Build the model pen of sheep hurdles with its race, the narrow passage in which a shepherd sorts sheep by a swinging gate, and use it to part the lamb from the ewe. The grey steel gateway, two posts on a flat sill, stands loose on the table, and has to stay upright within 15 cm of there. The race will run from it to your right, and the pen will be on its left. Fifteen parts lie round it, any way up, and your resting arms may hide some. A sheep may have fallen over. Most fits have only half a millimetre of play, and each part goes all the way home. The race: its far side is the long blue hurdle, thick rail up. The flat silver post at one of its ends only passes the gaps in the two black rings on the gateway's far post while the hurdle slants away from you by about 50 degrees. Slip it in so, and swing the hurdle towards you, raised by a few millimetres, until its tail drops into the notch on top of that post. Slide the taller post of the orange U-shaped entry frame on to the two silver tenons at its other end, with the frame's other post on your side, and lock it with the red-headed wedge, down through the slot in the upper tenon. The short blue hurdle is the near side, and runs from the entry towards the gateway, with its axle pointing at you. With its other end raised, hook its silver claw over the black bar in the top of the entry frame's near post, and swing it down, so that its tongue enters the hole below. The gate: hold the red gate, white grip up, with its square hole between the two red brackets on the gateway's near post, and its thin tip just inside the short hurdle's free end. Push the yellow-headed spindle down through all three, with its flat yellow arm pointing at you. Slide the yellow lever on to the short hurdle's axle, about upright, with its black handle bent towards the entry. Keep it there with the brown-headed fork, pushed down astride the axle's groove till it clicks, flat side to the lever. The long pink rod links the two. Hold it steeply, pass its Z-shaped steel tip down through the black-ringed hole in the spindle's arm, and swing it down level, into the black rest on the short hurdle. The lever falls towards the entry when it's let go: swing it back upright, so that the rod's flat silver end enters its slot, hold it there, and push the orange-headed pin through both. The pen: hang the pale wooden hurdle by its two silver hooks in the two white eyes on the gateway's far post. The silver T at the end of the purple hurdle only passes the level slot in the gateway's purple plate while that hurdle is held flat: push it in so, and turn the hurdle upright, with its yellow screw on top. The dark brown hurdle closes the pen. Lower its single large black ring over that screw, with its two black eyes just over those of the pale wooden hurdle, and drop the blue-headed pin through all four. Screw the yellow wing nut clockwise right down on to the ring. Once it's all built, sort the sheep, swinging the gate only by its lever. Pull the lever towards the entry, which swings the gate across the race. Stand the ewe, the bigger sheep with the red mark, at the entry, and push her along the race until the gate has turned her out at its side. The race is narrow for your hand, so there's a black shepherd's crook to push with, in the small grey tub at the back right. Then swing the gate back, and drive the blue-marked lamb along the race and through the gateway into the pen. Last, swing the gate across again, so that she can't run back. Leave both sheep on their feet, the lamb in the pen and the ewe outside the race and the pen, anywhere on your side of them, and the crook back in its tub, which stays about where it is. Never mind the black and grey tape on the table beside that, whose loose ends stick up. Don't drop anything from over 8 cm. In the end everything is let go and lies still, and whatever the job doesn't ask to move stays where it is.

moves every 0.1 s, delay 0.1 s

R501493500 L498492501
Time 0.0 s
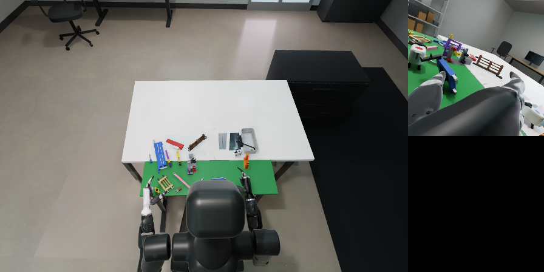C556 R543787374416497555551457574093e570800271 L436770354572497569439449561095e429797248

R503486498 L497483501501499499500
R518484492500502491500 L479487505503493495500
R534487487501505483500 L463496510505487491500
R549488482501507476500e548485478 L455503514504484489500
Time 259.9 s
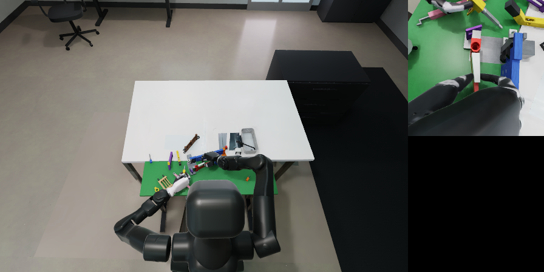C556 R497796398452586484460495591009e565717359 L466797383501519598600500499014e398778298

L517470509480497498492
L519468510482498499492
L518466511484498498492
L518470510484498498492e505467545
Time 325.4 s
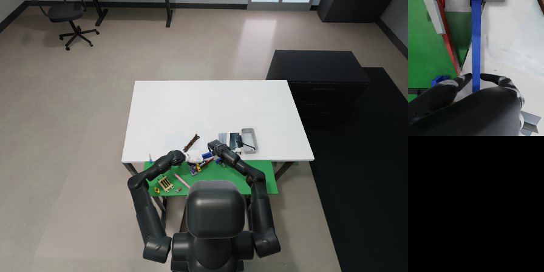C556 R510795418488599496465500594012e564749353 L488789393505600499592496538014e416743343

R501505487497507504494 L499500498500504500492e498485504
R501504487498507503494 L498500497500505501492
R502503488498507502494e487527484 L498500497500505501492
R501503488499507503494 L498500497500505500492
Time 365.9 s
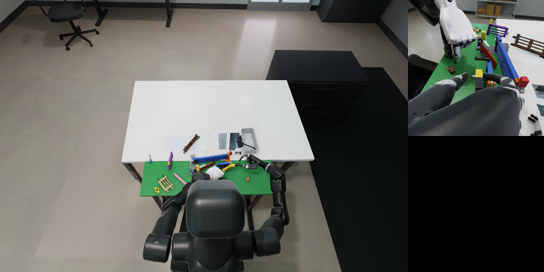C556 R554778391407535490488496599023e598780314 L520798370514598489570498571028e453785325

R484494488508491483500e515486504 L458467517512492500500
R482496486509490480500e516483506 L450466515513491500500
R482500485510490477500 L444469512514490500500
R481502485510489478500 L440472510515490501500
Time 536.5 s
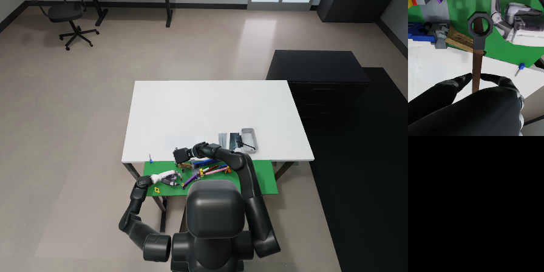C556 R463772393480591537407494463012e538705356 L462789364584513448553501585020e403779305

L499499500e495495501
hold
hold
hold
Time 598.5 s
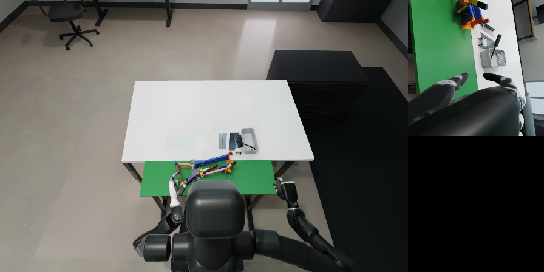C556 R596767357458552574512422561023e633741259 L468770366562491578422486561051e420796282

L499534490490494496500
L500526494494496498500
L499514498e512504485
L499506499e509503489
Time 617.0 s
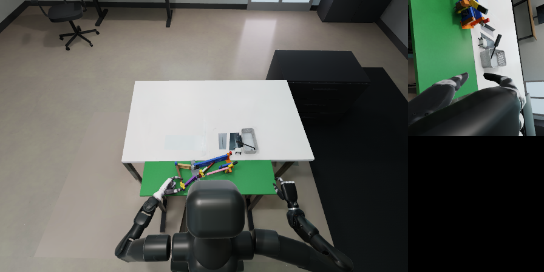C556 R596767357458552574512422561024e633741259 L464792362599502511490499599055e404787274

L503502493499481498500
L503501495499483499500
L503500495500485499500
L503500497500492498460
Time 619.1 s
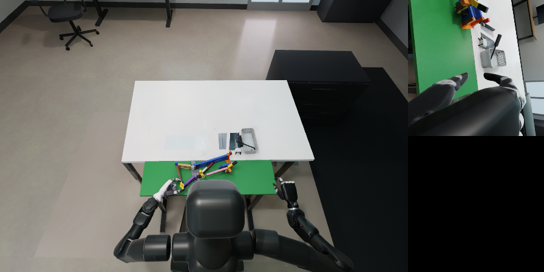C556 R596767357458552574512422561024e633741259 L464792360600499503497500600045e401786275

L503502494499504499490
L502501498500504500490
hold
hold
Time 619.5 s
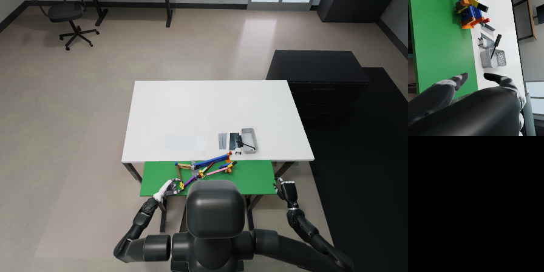C556 R596767357458552574512422561024e633741259 L465793360600499501499500600045e401786275

hold
L501500500500503500490
L501500500500505500490
L500500501500506500490
L499500501500506500490
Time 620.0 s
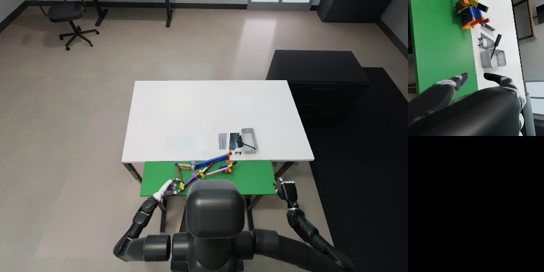C556 R596767357458552574512422561024e633741259 L465793359600499498502500600045e401785276

L499500501500506500490
L500500501500506500490
L500500501500506500490
L499500501500506500490
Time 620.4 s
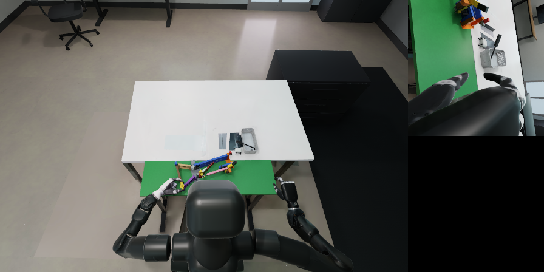C556 R596767357458552574512422561024e633741259 L465793359599498488512500599045e400784280

L499500501500504500490
hold
hold
hold
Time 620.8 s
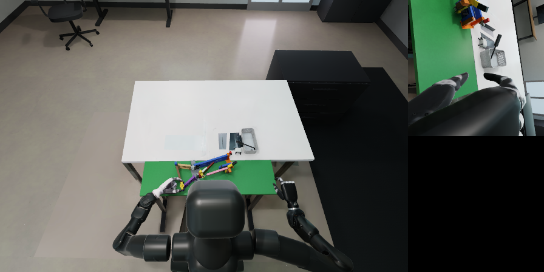C556 R596767357458552574512422561024e633741259 L465793359599498484516500599045e399783283

hold
L500499500500504500490
L500499500500507500490
L500500501500508501490
L500499501500508500490
L500499501500508500490
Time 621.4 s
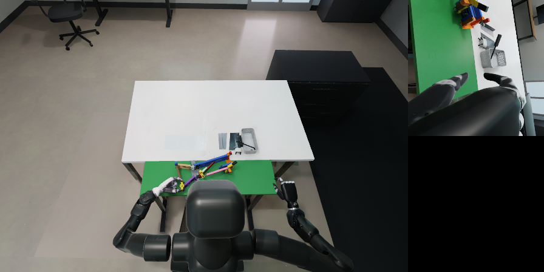C556 R596767357458552574512422561024e633741259 L465793359597498476524501597045e399782286

L501499501500509500490
L501499501500509500490e508503514
L501499501501509500490e510504513
L502499502501508499490
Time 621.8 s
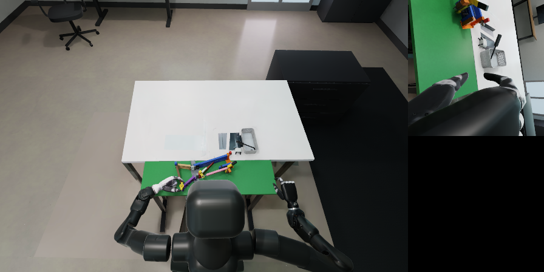C556 R596767357458552574512422561024e633741259 L464793359593499464536501593045e400782292

L502499501500508499490
L502499502500508500490
L502499501500508500490
L502499501500509500490
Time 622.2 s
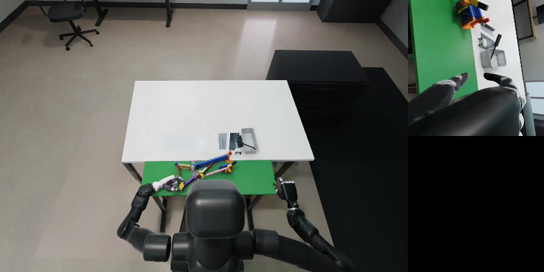C556 R596767357458552574512422561024e633741259 L464793359589498454546501589045e402781297

L502499501500509500490
L502499501500509499490e509499517
L502498501500508499490
L503498502501505499490
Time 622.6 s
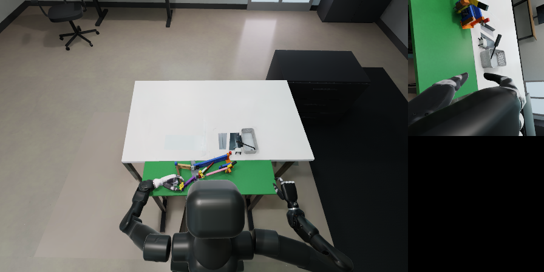C556 R596767357458552574512422561024e633741259 L464793359583498444556501583045e404780303

L502498501
L502499501
L502499500
L502499500
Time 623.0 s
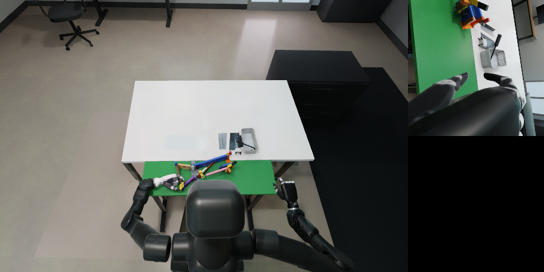C556 R596767357458552574512422561024e633741259 L464793360581498442558500581044e405780305

L502499500
L501500500500500500522
L501500500500500500522
L501500500500500500517
L500500500500500500505
hold
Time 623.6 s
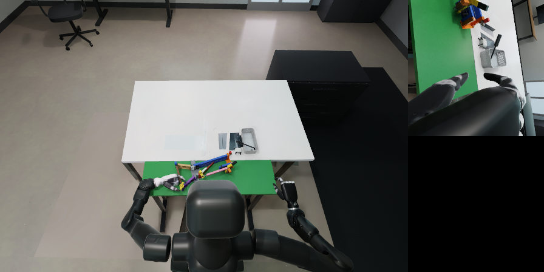C556 R596767357458552574512422561024e633741259 L465793360581498441559500581054e405780305

hold
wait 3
L499499501500490501500
L498498502500479502500
L495502496499472502500
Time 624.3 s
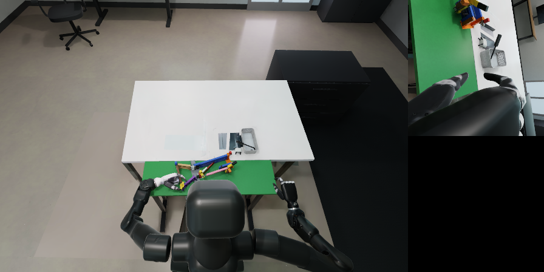C556 R596767357458552574512422561024e633741259 L466791361586499449551499586054e404781302

L494505493498468501500
L496505491499466500500
L499505490499466499500
L501505489498466499500
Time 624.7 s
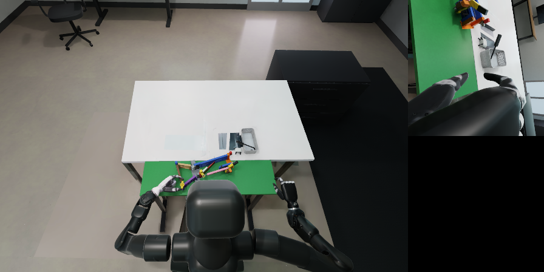C556 R596767357458552574512422561024e633741259 L464791362600501492508499600055e402786281

L503504489498467498500
L504504490499467498500e547524450
L505503491499467497500
L505501492499470496500
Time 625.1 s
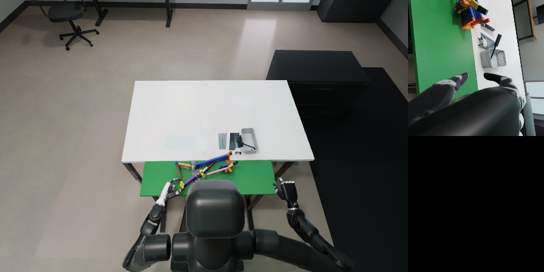C556 R596767357458552574512422561024e633741259 L463792361592503539461498592055e415794263

L505501494499472496500
L505501496499476497500
L506500496499479497500
L505501498499481498500
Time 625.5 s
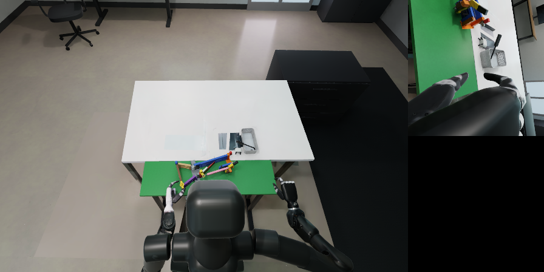C556 R596767357458552574512422561024e633741259 L463792360572502570430498572055e436800254

L505503498499482498500
L504502499499490498460
L504502499499497498460
L500502499500499499464
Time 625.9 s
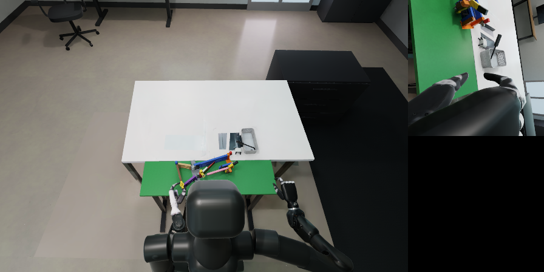C556 R596767357458552574512422561024e633741259 L465792360558501581419499558039e449801252

L499502499500499500475
L499503499499499500475
L499502499499499500475
Le496500500
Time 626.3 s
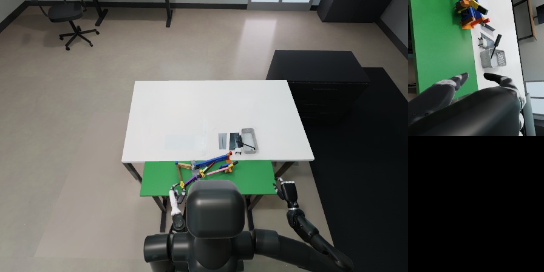C556 R596767357458552574512422561024e633741259 L465792360558500582418500558031e450801252

Le496500500
hold
hold
hold
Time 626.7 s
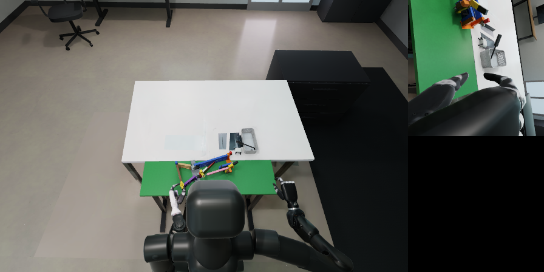C556 R596767357458552574512422561024e633741259 L465792359557500582418500557031e449801252

L500499500500505500490
L499497501501509500490
L498497501501511501490
L498498501501511501490
L498500501501511501490
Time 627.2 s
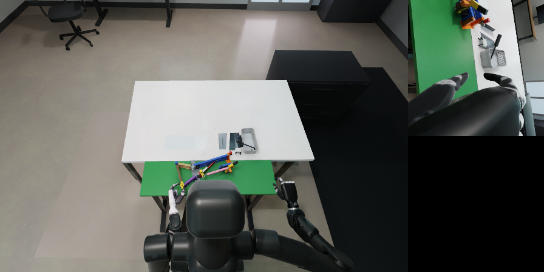C556 R596767357458552574512422561024e633741259 L465792359564500577423501564031e443801252

L497501501501511501490
L497501501500511501490
L497500501500511501490
L498500501500511501490
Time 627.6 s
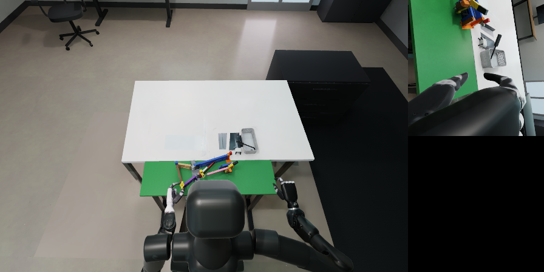C556 R596767357458552574512422561024e633741259 L465792359575499566434501575031e434799253

L498500501501511502490e467491511
L498500501501511502490e466490513
L497501502500511502490
L497500502500510501490
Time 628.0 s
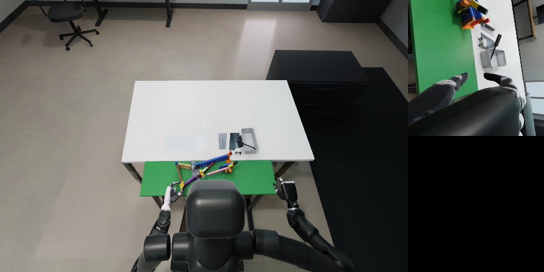C556 R596767357458552574512422561024e633741259 L465792359585499552448501585031e422796257

L497500502501510501490
L498500501501511501490e474489514
L498500502500511501490e474488516
L498500502500511502490
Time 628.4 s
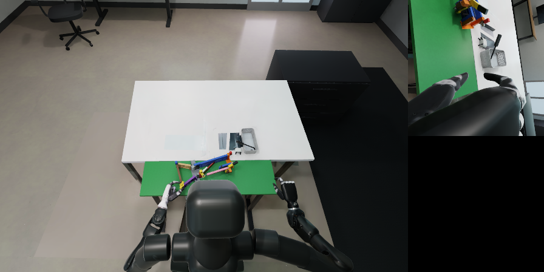C556 R596767357458552574512422561024e633741259 L464792360591499541459501591031e414793261

L499500501501511501490
L500500501501512501490
L501500500500512501490
L500500500500500500490
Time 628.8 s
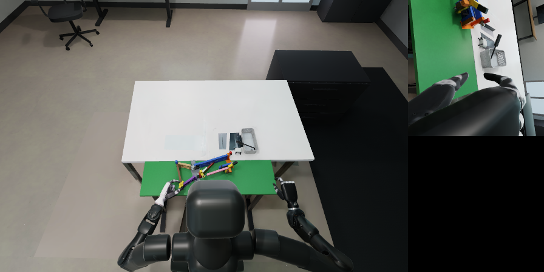C556 R596767357458552574512422561024e633741259 L463792360596499527473500596031e407790266

L500500500500500500490
L501501499
hold
L502500499
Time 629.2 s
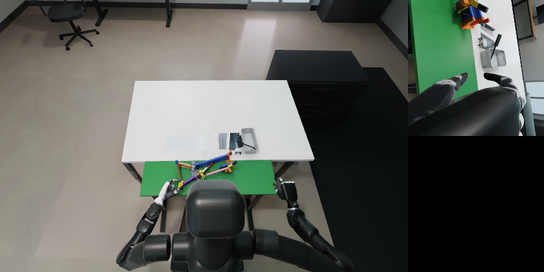C556 R596767357458552574512422561024e633741259 L462792361597500526474501597030e405789267

L502500499
L502500499500503500490
L502500499500505500490
L502500499500506500490
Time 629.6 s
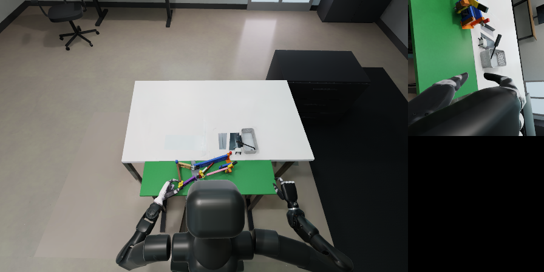C556 R596767357458552574512422561024e633741259 L462792361597500524476500597030e405788268

L502500499500506500490
L500500500500500500490
L500500500500500500490
hold
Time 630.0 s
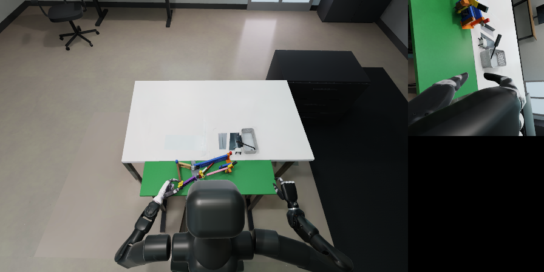C556 R596767357458552574512422561024e633741259 L462792361598500520480501598030e403787269

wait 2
L502499499500499500490
L503500498500497500490
L502501497500496500490
L503501497500495500490
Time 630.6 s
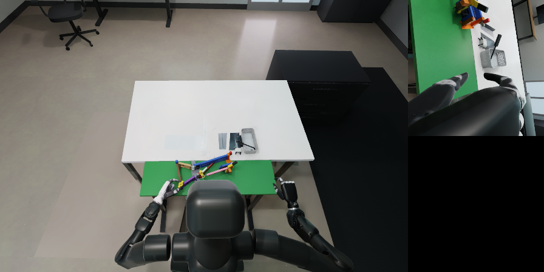C556 R596767357458552574512422561024e633741259 L463792361598500522478501598030e404788268

L503501497500495500490
L503501496500496500490
L502501497500497500490
L502501497500497500490
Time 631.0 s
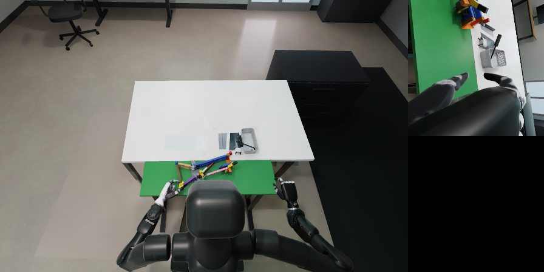C556 R596767357458552574512422561024e633741259 L463792360596500527473500596030e406789266

L501501498
hold
hold
hold
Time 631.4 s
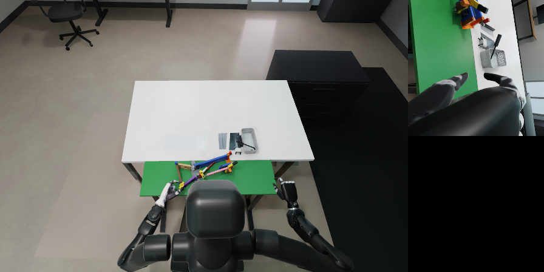C556 R596767357458552574512422561024e633741259 L464792359596500529471500596030e407790265

L499501500500499501533
L499501500499499500533
L499501500499500500522
L499499501500500500505
L499499501
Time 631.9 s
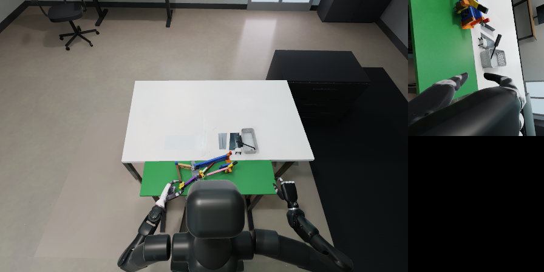C556 R596767357458552574512422561024e633741259 L464792359596500529471501596050e407790264

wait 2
L493494499
L486489497
L482487496
L482489495
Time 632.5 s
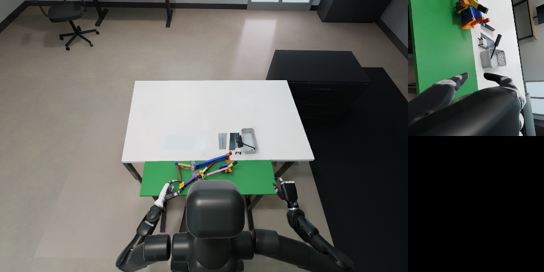C556 R596767357458552574512422561024e633741259 L461790358596499529471501596050e405788264

L489494496
L495499498
L499501499
hold
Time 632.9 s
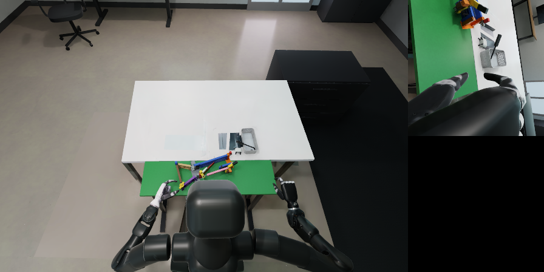C556 R596767357458552574512422561024e633741259 L458787357596500529471501596050e402786262

hold
R489503501498499500523 L491496500502496498500
R479506501495497500523 L482491502504491495500
R463507502493494501513 L469486503505484492500
R453508503491493502500e494526513 L461484503505480490500
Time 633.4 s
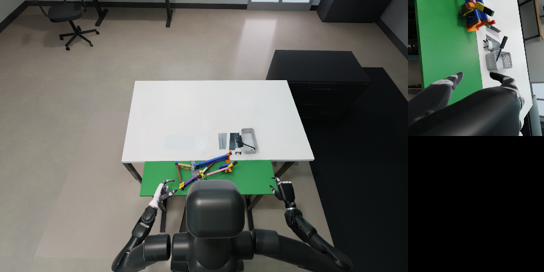C556 R591770357456557570510426566041e633743260 L453785358593495536464499593050e403786260

R449506504491492503500e491534515 L454482502507477489500
R450503505493493504500 L451482502507476488500
R455502506494494503500 L450481502507475488500
R459501506495495504500e460569504 L451480503508475488500
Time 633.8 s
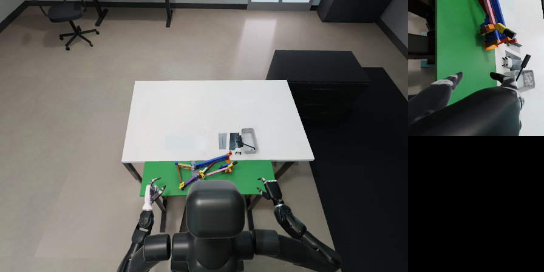C556 R575775357451566557504437577042e630752264 L437778359579481559440498580050e408788253

R461501506495496506500 L459481503508479489500
R459502505494496506500 L466484503506483491500
R455503506493495504500e446557524 L475487502505487493500
R451502507493494505500e440553530 L480488502505489494500e518510507
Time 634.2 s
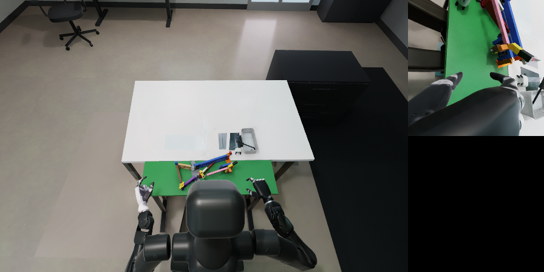C556 R559780357446573542498449586042e613777268 L419771360553465577418501557050e416792252

R444502507492493507500 L489493502503494496500e514508505
R441503507491493506500 L496496501502498498500
R436505507489491505500e431531541
R431506507489490506500
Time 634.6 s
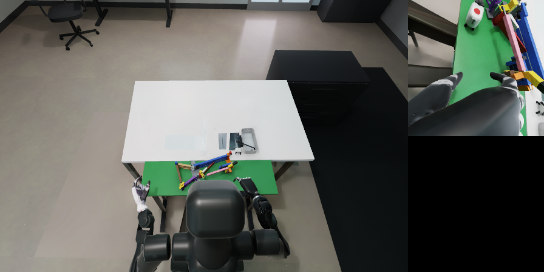C556 R540785358441577525492463593042e592793280 L415769361546460579414503551050e420795253

R430506507489491507500
R432508505488491505500e435509531
R444506505489492504500e442505523
R451502503492493504500
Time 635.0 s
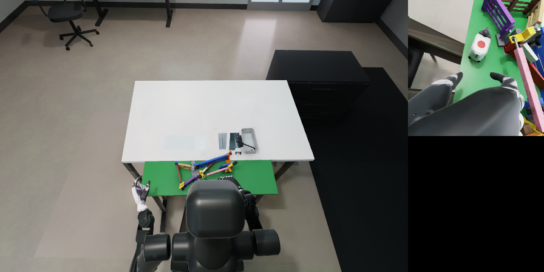C556 R519790359437577507484478596042e571799291 L415769361546460579414503551050e420795253

R469504503497496503500
R481509502
R492508501e480502491
R497505498e483502493
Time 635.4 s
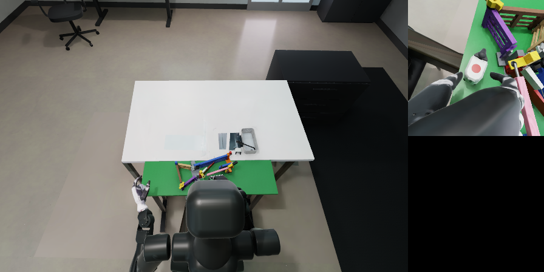C556 R506793360434575498478483596042e559799294 L415769361546459579414503551050e420795253

R498500499
hold
hold
hold
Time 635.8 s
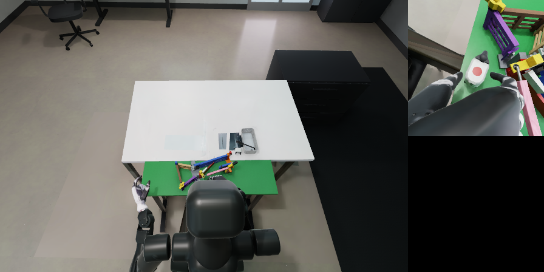C556 R505793360433575498478484596042e555800292 L415769361546459579414503551051e420795253

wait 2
R499503500
R498506500
R497507500
R496506500e490501494
R496506500e489501494
